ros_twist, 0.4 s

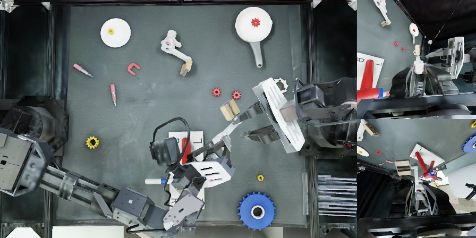R -9 -139 265, -22 60 -77, -86 -48 -13, 26. L -40 -90 264, 67 -47 -57, 23 -60 77, 29. Camera -21 -3 832, 6 1 -100, 0 -100 -1

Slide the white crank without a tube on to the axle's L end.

right_twist: {linear: {x: 0.003, y: -0.003, z: 0.003}, angular: {x: 0.00, y: 0.00, z: 0.00}}
right_gripper: {position: 0.027}
left_twist: {linear: {x: -0.003, y: -0.001, z: 0.005}, angular: {x: -0.01, y: 0.00, z: 0.00}}
left_gripper: {position: 0.000}
